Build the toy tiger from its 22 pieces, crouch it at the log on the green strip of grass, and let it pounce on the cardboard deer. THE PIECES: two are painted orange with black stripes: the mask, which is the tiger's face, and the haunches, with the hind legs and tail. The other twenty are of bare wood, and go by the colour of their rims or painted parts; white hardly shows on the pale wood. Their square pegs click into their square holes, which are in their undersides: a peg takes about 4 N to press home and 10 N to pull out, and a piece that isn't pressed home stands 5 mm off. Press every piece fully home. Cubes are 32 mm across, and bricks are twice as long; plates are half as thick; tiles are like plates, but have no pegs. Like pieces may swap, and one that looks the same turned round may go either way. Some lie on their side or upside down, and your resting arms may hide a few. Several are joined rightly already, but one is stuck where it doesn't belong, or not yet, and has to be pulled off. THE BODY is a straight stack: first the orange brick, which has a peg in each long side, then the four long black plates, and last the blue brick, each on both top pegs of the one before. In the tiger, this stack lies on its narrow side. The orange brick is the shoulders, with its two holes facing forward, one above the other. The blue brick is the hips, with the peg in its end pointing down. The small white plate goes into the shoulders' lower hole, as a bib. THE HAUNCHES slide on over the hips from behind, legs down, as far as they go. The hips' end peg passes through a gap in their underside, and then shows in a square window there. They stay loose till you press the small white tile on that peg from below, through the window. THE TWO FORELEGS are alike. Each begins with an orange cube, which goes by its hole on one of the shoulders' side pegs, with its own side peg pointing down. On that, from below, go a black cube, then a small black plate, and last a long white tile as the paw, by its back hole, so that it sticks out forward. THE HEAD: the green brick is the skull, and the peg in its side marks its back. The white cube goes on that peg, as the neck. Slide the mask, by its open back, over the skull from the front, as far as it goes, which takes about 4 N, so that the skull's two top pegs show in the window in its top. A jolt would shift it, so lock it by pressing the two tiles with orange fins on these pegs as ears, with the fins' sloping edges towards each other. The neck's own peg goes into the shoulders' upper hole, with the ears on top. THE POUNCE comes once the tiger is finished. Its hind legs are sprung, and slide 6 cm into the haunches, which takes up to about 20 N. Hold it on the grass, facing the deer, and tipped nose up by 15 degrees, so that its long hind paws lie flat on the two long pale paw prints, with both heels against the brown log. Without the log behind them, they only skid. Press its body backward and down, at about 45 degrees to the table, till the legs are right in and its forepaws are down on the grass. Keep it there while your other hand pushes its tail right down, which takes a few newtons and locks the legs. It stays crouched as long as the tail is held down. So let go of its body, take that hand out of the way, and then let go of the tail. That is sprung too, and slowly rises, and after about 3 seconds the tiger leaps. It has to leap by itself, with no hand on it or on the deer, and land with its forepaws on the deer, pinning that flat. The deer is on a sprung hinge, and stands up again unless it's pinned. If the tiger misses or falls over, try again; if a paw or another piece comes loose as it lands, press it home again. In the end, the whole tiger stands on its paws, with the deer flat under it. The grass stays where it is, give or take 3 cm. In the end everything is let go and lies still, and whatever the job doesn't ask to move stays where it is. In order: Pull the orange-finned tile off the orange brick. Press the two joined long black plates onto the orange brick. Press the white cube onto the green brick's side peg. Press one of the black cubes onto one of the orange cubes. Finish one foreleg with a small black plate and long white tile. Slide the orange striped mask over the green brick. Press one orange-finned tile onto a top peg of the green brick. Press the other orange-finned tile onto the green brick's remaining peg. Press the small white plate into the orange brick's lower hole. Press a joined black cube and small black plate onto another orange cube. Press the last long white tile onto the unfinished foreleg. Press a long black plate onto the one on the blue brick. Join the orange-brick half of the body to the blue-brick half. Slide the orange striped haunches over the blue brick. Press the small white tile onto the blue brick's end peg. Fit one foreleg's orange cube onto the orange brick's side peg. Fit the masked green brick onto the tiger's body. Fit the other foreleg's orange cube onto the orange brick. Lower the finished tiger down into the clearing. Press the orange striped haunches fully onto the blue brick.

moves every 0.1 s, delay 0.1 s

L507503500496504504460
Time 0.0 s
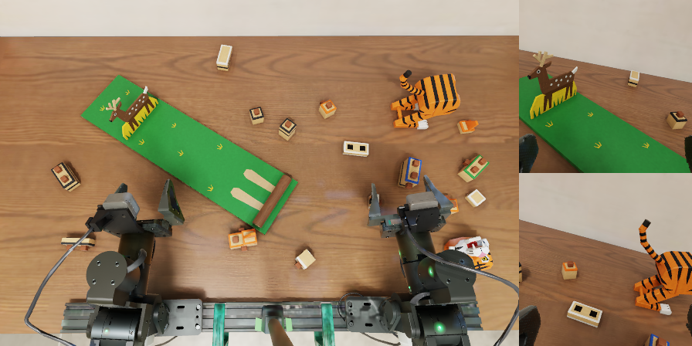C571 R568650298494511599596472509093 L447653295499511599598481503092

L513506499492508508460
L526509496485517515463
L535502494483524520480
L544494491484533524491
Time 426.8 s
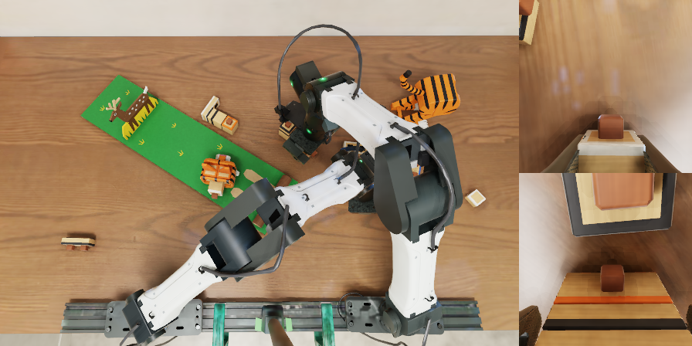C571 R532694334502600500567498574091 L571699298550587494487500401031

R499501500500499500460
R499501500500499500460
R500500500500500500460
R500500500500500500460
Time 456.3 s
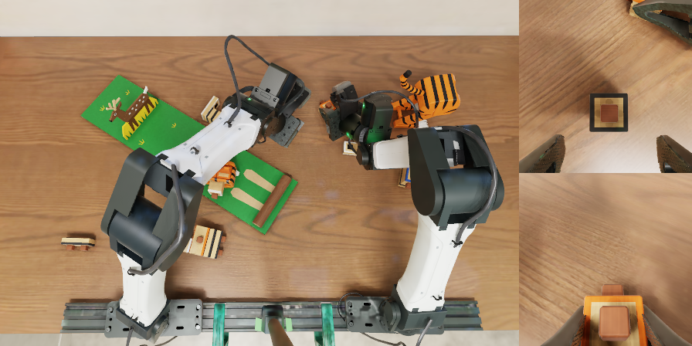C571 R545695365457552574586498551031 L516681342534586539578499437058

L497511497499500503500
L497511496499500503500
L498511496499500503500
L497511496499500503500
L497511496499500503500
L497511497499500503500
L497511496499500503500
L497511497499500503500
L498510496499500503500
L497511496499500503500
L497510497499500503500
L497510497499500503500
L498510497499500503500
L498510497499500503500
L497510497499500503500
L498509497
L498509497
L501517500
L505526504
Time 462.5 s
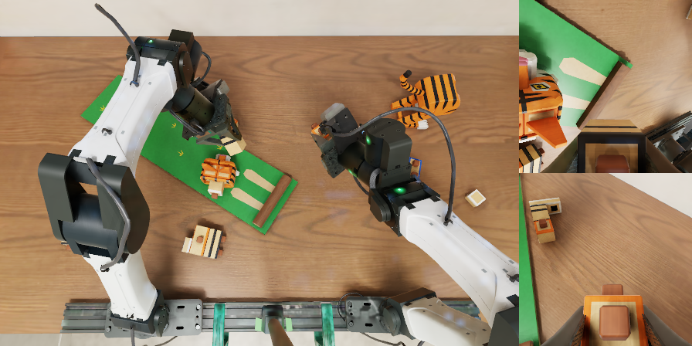C571 R531658325454551572576481562031 L486662319556582484583447517031

R474492441516489483490 L492483471475475479490
R471498449518489483490 L503480474483481483490
R472501458519490483490 L512480475488485486490
R469504479518494485490 L517482479494490490490
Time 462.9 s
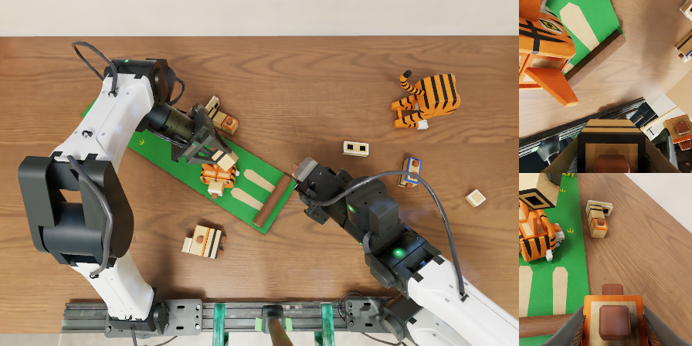C571 R519656302447547571560462570031 L484662311571567479568444548031

R466504495517496487490 L517484482496493493490
R469508504513498489490 L513487485497496494490
R473511505510499489490 L509489487497498495490
R479506504508500492490 L504490490498498495490
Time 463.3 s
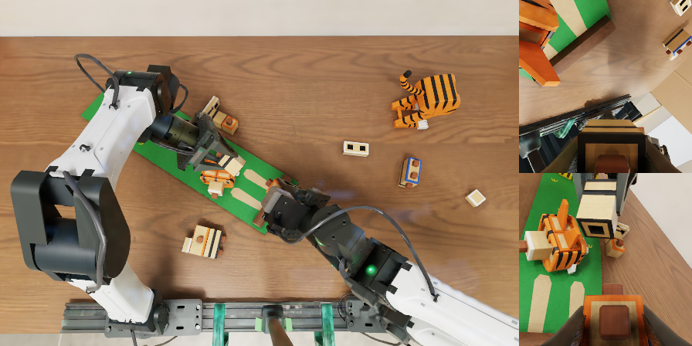C571 R507658297444541572548445568031 L487660308574564481562444554031

R481501504507500494490 L503491491499498496490
R487494506506500497490 L503491491499499496490
R490491507505501499490 L503491490499499496490
R491488507504501501490 L503491491500499496490
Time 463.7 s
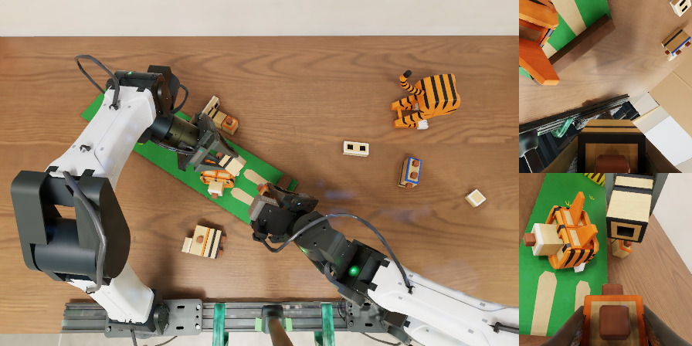C571 R503662296446541573543439566031 L488660308575564481562444555031

R491489506503500501490 L503491491500499496490
R491490506503500501490 L503491491500499496490
R491490506503500501490 L503490490500499496490
R491490506503500501490 L503490490500499496490
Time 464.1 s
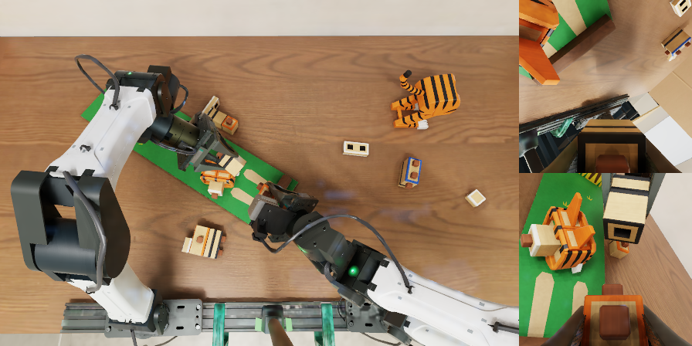C571 R503661296446541574544438566031 L488660308575564481562444555031

R491491506 L503490490500499496490
R491490506 L503491491500499496490
R491491506 L503491491500500496490
R491491505 L503491490499500496490
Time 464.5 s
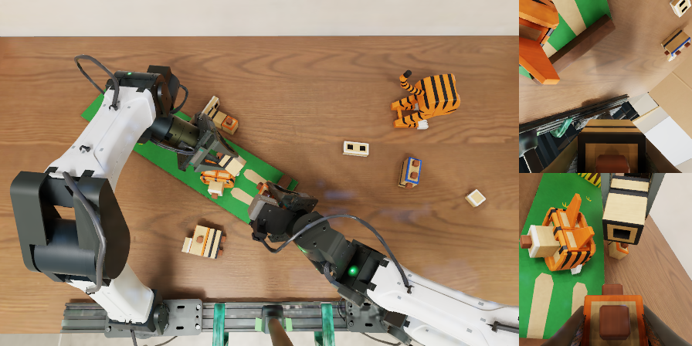C571 R503661296447540574544438565031 L488660308575564482561444556031

R491490505 L503491491500500496490
R491490505 L503491492500500495490
R492490506 L503491492500500495490
R492490506 L503491492500500495490
R491490505 L503491492500500496490
R491490505 L503491492500500496490
R491490505 L502492492501500496490
R491490506 L502493492501500497490
R491490506 L502493492501500497490
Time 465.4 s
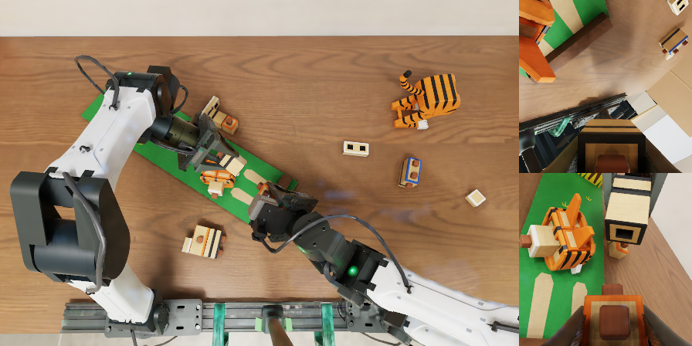C571 R503661296447541574544438565031 L488659308576563482561443556031

R493491505 L502493493
R493491504 L502493493
R493491504 L502494494
R493491504 L502494494
R493491504 L502494494
R493491504 L502494494
R493491504 L502494494
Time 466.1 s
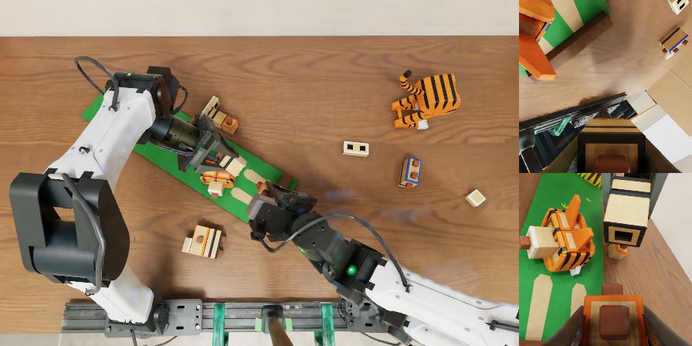C571 R503661296447540574544438565031 L488659307576563482560443556031

R493491504 L501494495
R495493504 L501496497
R497496502 L500498498
R499499501
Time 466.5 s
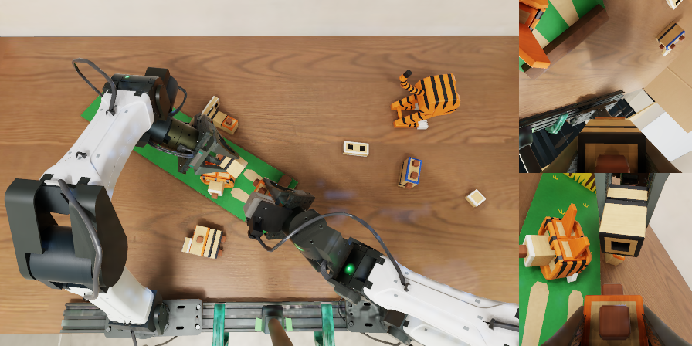C571 R501659297446539575544437564031 L488658306577561482559442556031

hold
hold
hold
hold
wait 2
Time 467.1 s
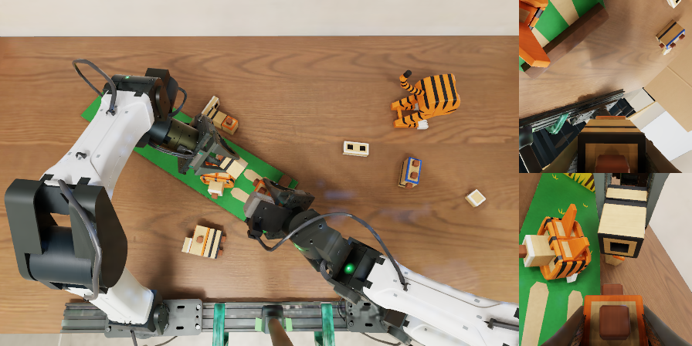C571 R501659297446539575544437564031 L488658306577561482559441555031

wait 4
L502501499498500499490
L505501497
L507502495497500498490
L510503494497500498490
L511501495
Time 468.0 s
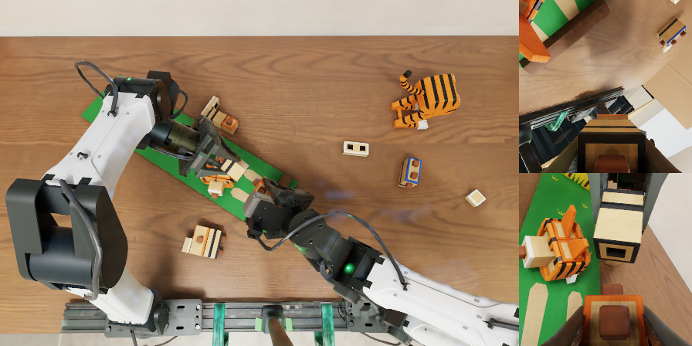C571 R501659297446538575544437564031 L489658305578560481559442556031

L511500495
L510499495
L510500495
R499499500 L510500496
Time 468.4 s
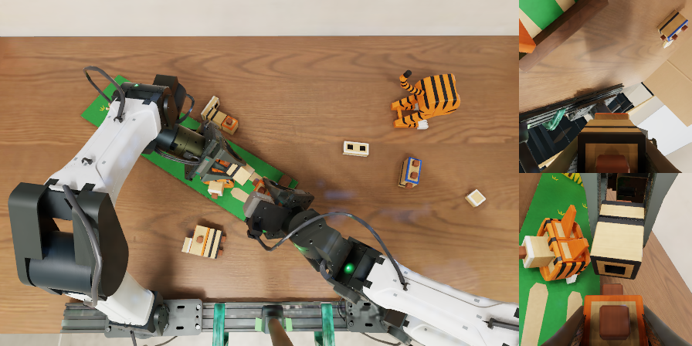C571 R501659297446538575544437564031 L492658303578559480558441555031

R498498500 L510499495497499500490
R498497500500499501490 L508499496497499499490
R497498499 L507499497497499499490
R497498499 L507499497497500499490
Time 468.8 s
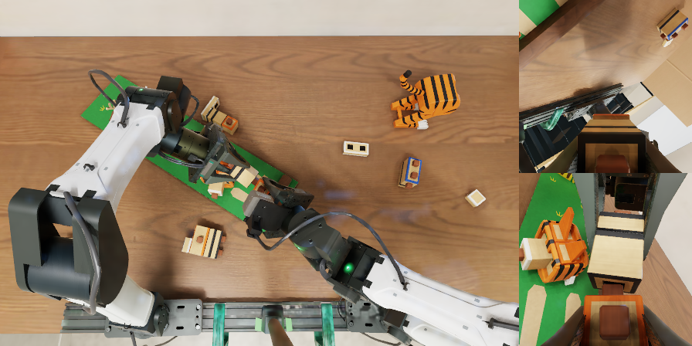C571 R501658298446538575545437564031 L494658302579559481558441556031

R497499499 L507499497497500499490
R497498499 L507499498
R497499499 L507499498
R497498499 L507499498
R497498499 L506499498
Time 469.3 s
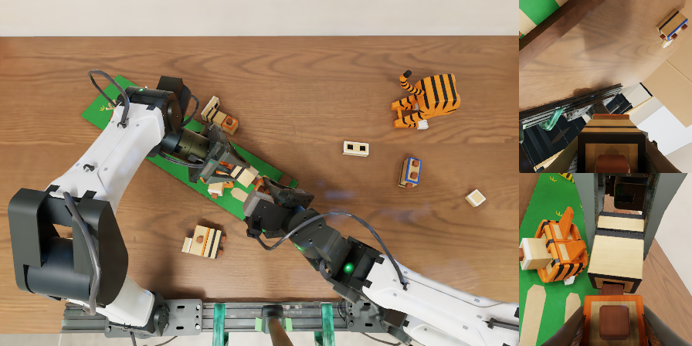C571 R501658298447538576545437563031 L494658302579559481558441556031

R497498498 L506499498
R497498498 L505499498
R497498498 L505499498
R497498498 L505499497
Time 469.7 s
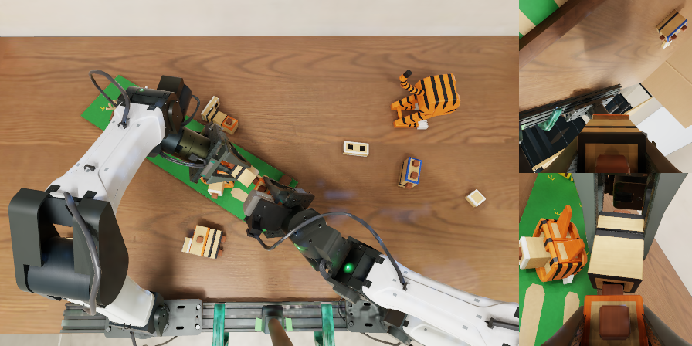C571 R501659298447538576545437563031 L494658302578559481558441557031

R497498498 L505499497
R497498498 L505499497
R497498498 L505499498
R497498498 L505499497
R497498498 L505499498
R497498498 L505498498
R496496498 L503500499500502498490
R495495498500498502490 L502501500501503498490
R494488500502498504490 L502506499500504499490
R494482502503499506490 L501512499499504501490
R494476503504499507490 L499517497498503503490
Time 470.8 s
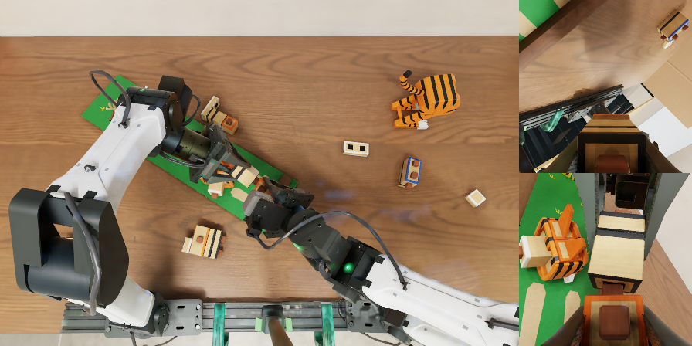C571 R501659298447539576544437563031 L494658302578559481558441555031

R493470505506500508490 L498522496497503505490
R493465506507500510490 L496527495496504506490
R492459507508501511490 L495530493495504508490
R493460507508501511490 L495531493493503505490
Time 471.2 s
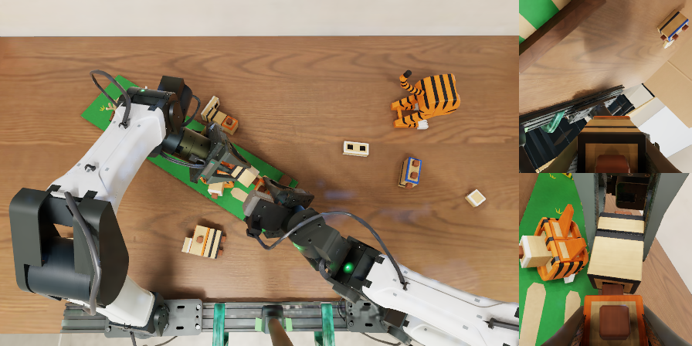C571 R501659298447539575544437564031 L494659302578559481559440555031

R494462508507501510490 L494530493491503503490
R494461508507501510490 L494531492489503501490
R493460508508501511490 L494531492488502499490
R493464507507501510490 L496525493489501496490
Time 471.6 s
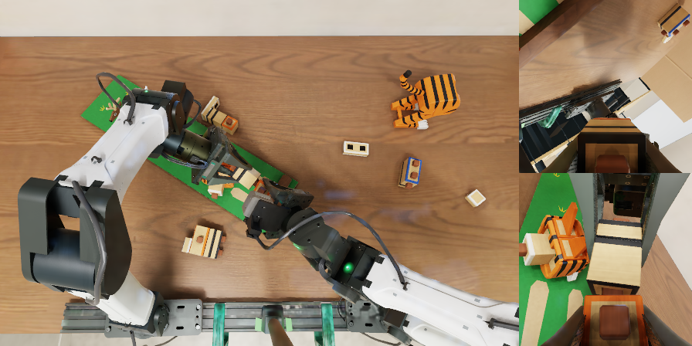C571 R501660297447540575543437565031 L495660301581554478556441558031

R493469506506501509490 L497521494490501494490
R494480503504499506490 L501511496493501494490
R495492499501498504490 L506500499497500494490
R494490499502498504490 L507500498498501496490
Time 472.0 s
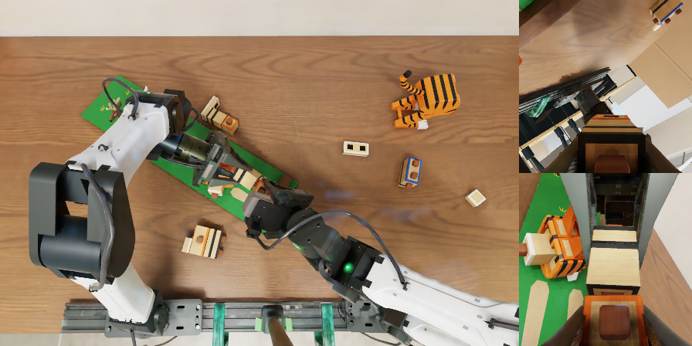C571 R501659297447540575543437565031 L495661301586545475549440562031

R492488499502497505490 L508501496498501497490
R489485498502496506490 L511501493497502497490
R485482497502494507490 L514500490496503496490
R482478496502493508490 L516499487496504496490
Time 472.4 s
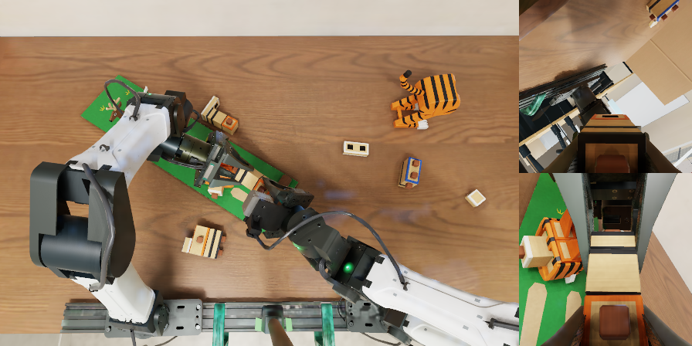C571 R501659298447539575544437564031 L496660301587543475548439563031

R478474495503491509490 L519499484495505496490
R478474495503491509490 L519499484496505496490
R478475495503491509490 L518499484496505497490
R484482496502493507490 L512500489498504498490
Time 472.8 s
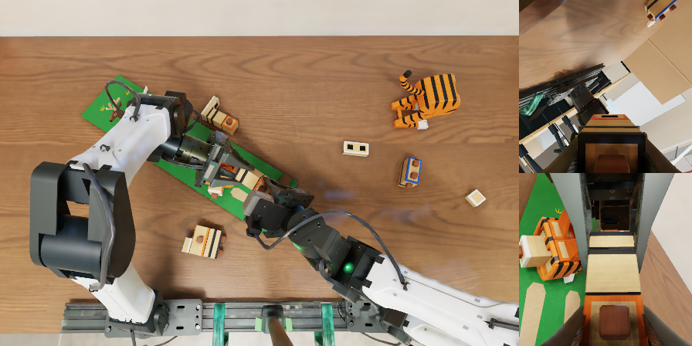C571 R501659298447539576544437563031 L497660301588542476547439564031

R490489497501496505490 L506502495499503500490
R496495498501498502490 L501503499501501501490
R501501499500500500490 L497505503502500503490
R503502499 L495505504502500503490
R504504499500501500490 L493505505502500503490
R504504499 L494505505502500503490
R504504499 L494505505502500503490
R504504499 L494505505502500503490
R504504499 L494505505502500503490
R504504499 L494505505502500503490
R504504499 L494505506502500503490
R504504499 L494505505502500503490
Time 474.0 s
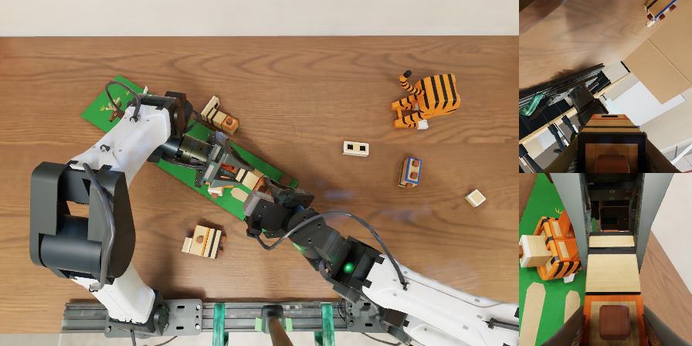C571 R501659298447539576545437563031 L497661301588541476546439564031

R504504499 L495505505502500503490
R504504500 L495505505502500503490
R504504500 L495505505502501503490
R504504499 L495505505502501503490
R504504500 L496505505502501503490
R504504500 L496505505502500503490
R504504500 L495505505502500503490
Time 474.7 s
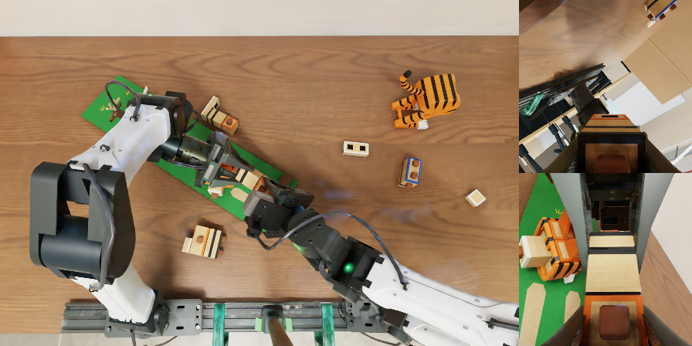C571 R501659298447538576545437563031 L497660301588542476547439564031

R504504499 L495505505502500503490
R504504499 L495505505502500503490
R504504500 L495505505502500503490
R504504500 L495505505502500503490
R504504499 L496505504502501503490
R504504499 L496505504502500503490
R504504500 L496505504502500503490
R504504500 L496505504502500503490
R504504500 L496505503501500503490
R504504500 L496505503501500503490
R504504499 L496505503501500503490
R504504499 L496505503501500503529
R504504500 L496505503501500503529
R504504500 L496504503501500503523
R505506499 L498500503
R505506500 L500498503
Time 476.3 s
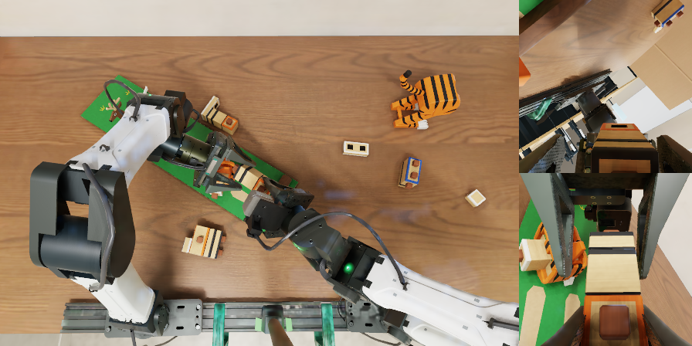C571 R501658298446537576545437563031 L495663301585546476550440562059

R505506500 L501496503
R505506500 L501496503499499497500
R505506500 L501496503499499497500
R505506500 L495493505499499497500
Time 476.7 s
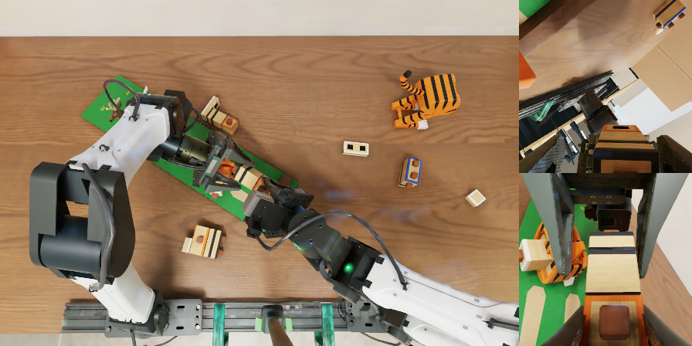C571 R501658298446537576545437563031 L495663301585547476551440561059

R505506500 L488490506499499497500
R504505500 L473489509505501500500
R503503500 L462490509511504503500
R503502500 L457503507525509513500
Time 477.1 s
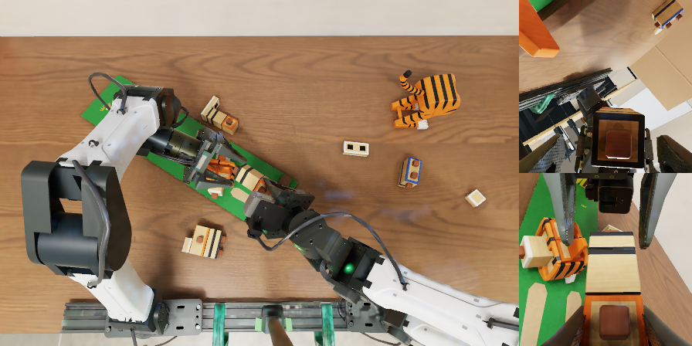C571 R501659298446538575545437564031 L489659302584548476551442563059

R503502500 L457515505534514521500
R503502500 L456516503538515529500
R502502500 L453513500537513533500
R507495508499504499490 L447511503534509536500
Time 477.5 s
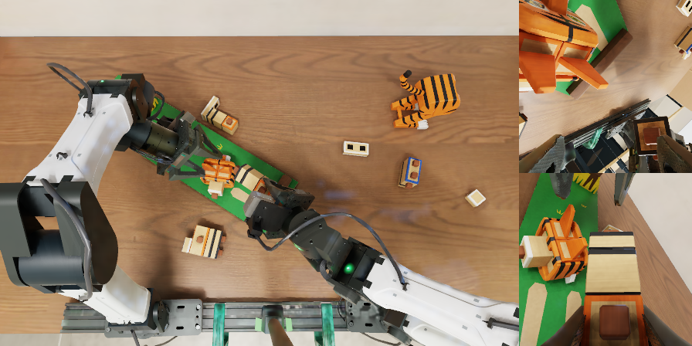C571 R501659298447538575544437564031 L475663307569572491570437534059

R510487517499508499490 L443510506531506538500
R518468530501515501490 L442504508527502538500
R523446544503521504490 L443499508525500537500
R533429549505525506490 L447494506521497533500
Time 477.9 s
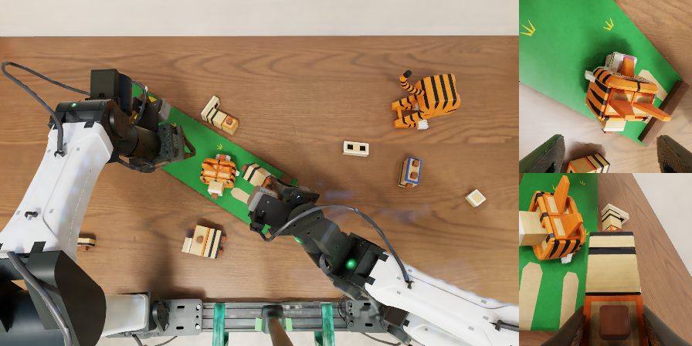C571 R507658303457546578546437562031 L456663315532591526593465508059

R541424548506527506490 L450491504518496530500
R549425541506528505490 L458491500514495525500
R554425535506528505490 L464491498511495522500
R556428526507527505490 L472494495507496517500
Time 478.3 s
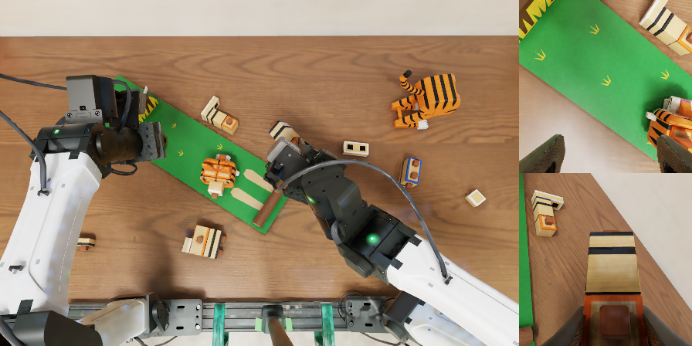C571 R519642314477545586559437549031 L444658318508589545599488508059

R556430519507525505490 L478496495505497513500
R552438511507522504490 L492501502502499509532
R548443507507520503490 L505505510501501506533
R541451503506517503490 L523510524501502505515
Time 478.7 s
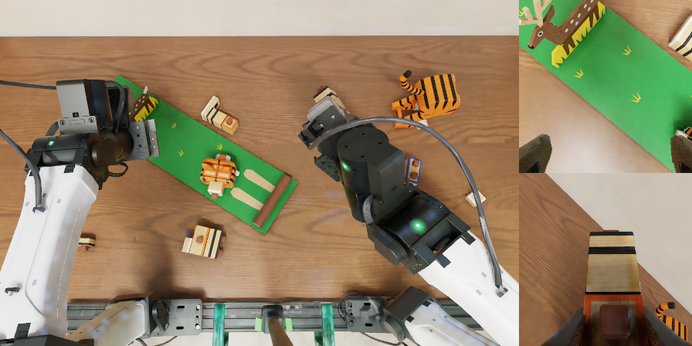C571 R536625319498543590570436533031 L438654320494585553599500511083

R537457501506515503490 L538513537501504505500
R529464500505513503490 L551512544503504504500
R524468500505510502490 L556509546506502504500
R516474501505508502490 L561510542507501504500
